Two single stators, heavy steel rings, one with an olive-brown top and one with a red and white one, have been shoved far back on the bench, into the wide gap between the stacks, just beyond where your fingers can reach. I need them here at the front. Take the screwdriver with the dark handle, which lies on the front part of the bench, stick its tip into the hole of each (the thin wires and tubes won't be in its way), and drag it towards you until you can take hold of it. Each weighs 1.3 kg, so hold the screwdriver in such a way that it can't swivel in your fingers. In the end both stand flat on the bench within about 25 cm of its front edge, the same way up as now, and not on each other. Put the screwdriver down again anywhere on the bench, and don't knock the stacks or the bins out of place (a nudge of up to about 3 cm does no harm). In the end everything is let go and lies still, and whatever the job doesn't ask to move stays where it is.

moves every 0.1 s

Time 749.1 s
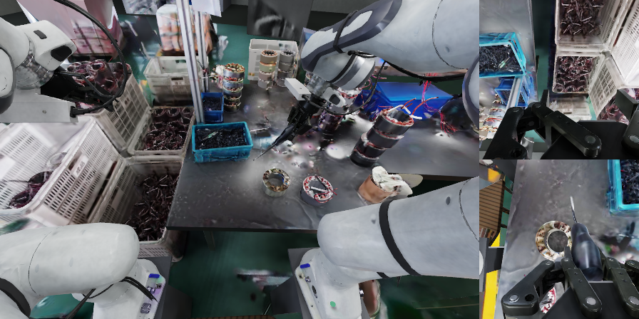C549 R549618384459590483489514599034e576511284 L404577360495585552400499492088e428539209

R476519577504515527490e504509571
R485521581505518526490e506514571
R494524584506520524490e507518570
R504527585507522522490e509522568
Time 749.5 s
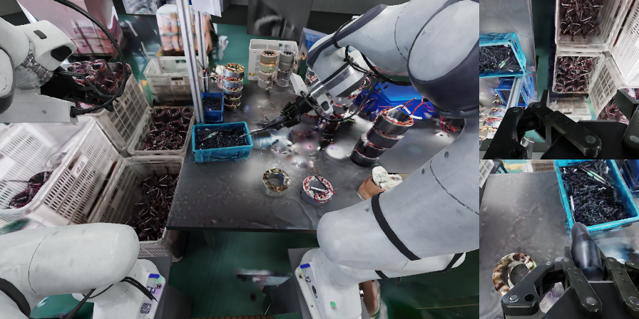C549 R543623407433574499505505600034e578514303 L404577360495585552400499492088e428539209

R512531584507523520490e511525566
R519535582507524518490e512529563
R526540579506525515490e512532560
R533545574506526512490e513534557
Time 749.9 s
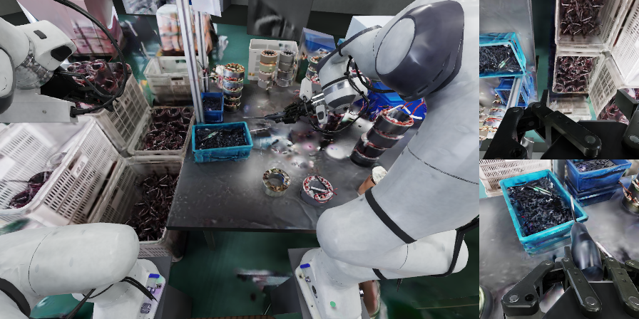C549 R550631431423558525530500595034e581522320 L404577360495585552400499492088e428539209

R539549568505526510490e513536553
R543552561504526508490e513537548
R546554553503526506490e513538544
R548555546502525504490e512537539
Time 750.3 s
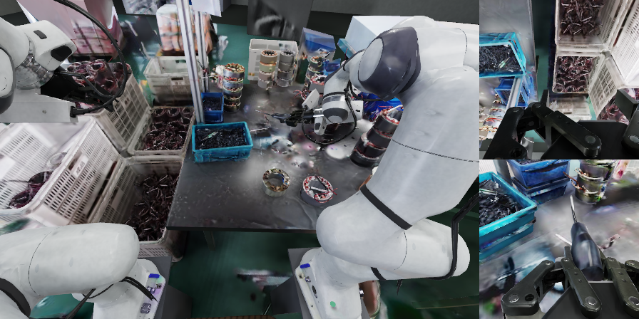C549 R563645448428548550556499583034e586532334 L404577360495585552400499492088e428539209

R548555538501523503490e511536535
R546553531500521502490e510535531
R543550524499520501490e509533527
R540547519498518500490e507530523
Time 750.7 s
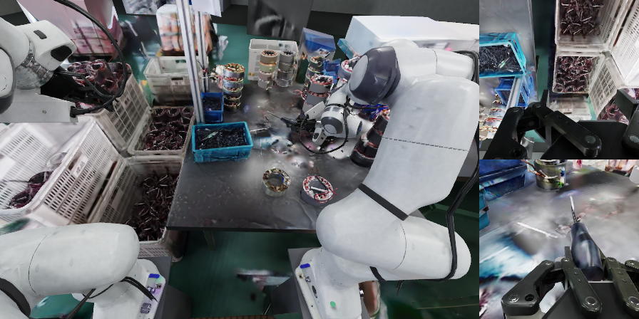C549 R577660457439545566573500568034e590541342 L404577360495585552400499492088e428539209

R534542514498515499490e505526519
R528536510498512499490e504522515
R521529506498509498490e502517512
R514521504498506498490e500512508
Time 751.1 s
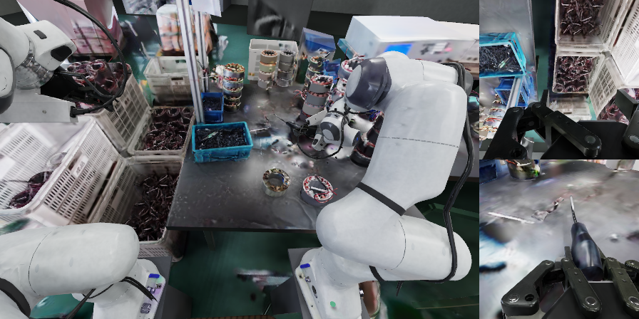C549 R585669460448544573581500558034e592547346 L404577360495585552400499492088e428539209

R508514502498504498490e498507505
R503508501498502498490
R501506500
R500506499
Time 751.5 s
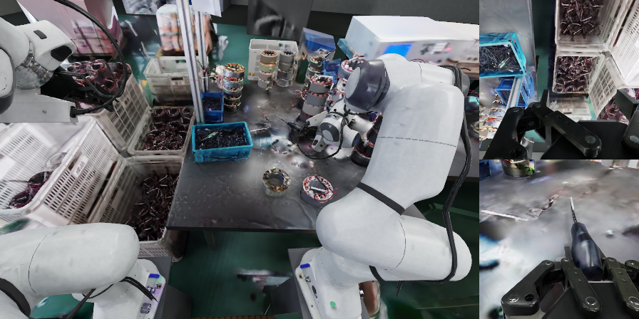C549 R587670461449544574582500557034e593548347 L404577360495585552400499492088e428539209

R500506499
R500506498
R499506499
R498505499
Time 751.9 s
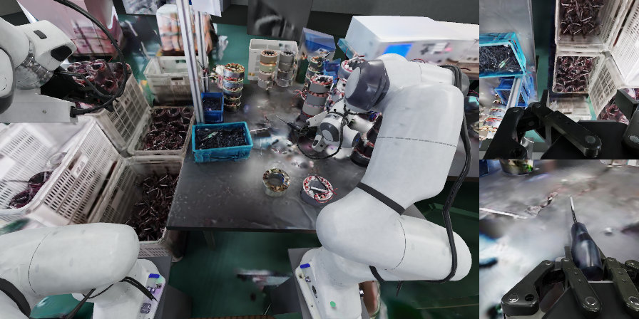C549 R587671460450546574583500556034e592548347 L404577360495585552400499492088e428539209

R497504500
R498502500
hold
R502500501
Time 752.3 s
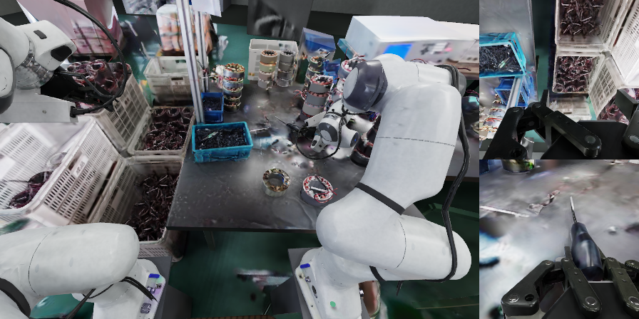C549 R586672460450547573583500556034e592549347 L404577360495585552400499492088e428539209

R503499500
hold
hold
hold
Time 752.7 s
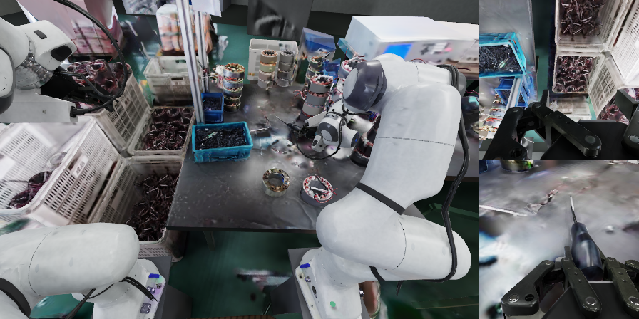C549 R587672460451547573583499556034e592549347 L404577360495585552400499492088e428539209

hold
hold
R499499500500500501540
R499499500500500501540
R499497500500500501540
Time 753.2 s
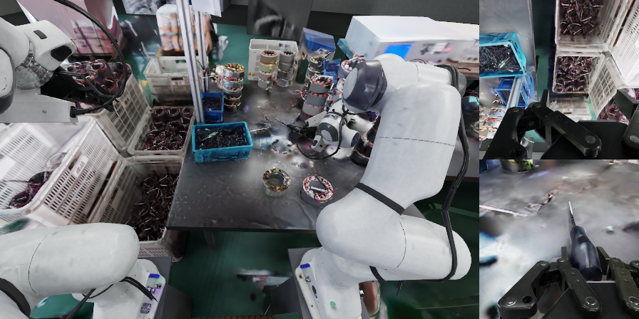C549 R587672460451547573583499556049e592548347 L404577360495585552400499492088e428539209

R499496500500500501540
R500474498500500501533
R502452496500500501521
R503431492500500501508
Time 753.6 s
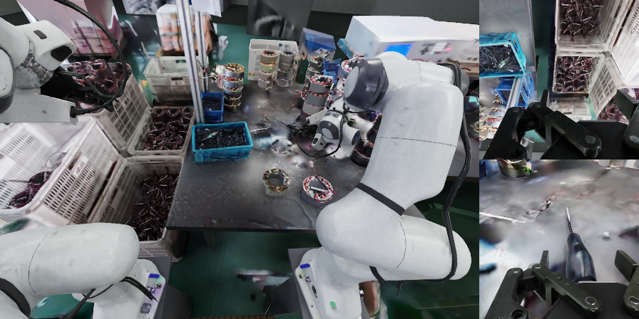C549 R587669462451546574583500555089e591548347 L404577360495585552400499492088e428539209

R504418485
R502437480498498499500
R500462477497498498500
R498486478496498498500
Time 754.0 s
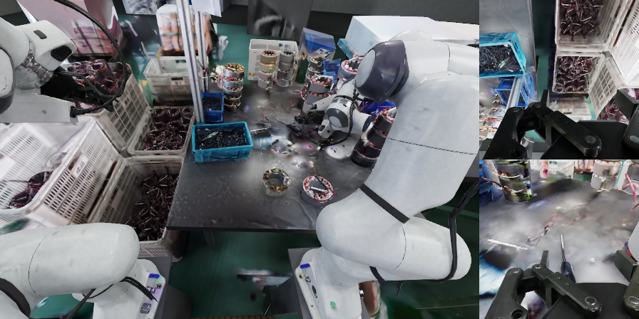C549 R589648463451543576584499555088e590537338 L404577360495585552400499492088e428539209

R497501480496498498500
R497505483496498499500
R498504486497498498500
R499500489497498499500
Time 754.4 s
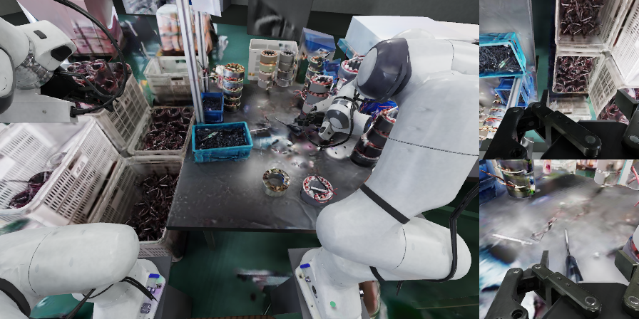C549 R588650459450546574583500556088e589535337 L404577360495585552400499492088e428539209

R500496493
R500494496
R500494498
R500498499
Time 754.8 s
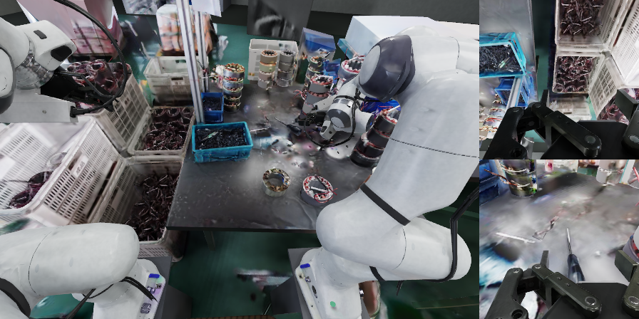C549 R588648458450547573583500556088e589534336 L404577360495585552400499492088e428539209

hold
R500502501
R500502501
R500502502
R500502502
R501502502
R501502502
R500502502
R500502502
R501502502
R500502502
R500502502
R500501502
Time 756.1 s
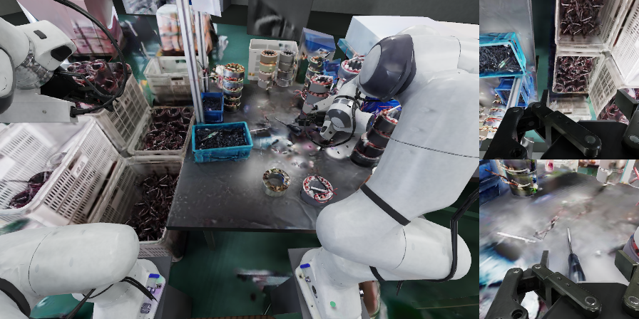C549 R588648458450547573583501556088e589534335 L404577360495585552400499492088e428539209

R501501502
R501500502
R501500503
R501500502
R500500502
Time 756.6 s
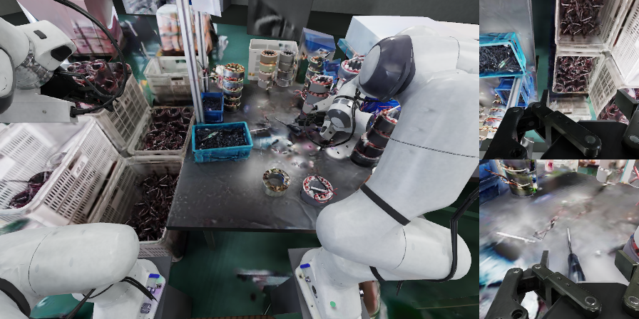C549 R588649458450547573583501556088e589534336 L404577360495585552400499492088e428539209

hold
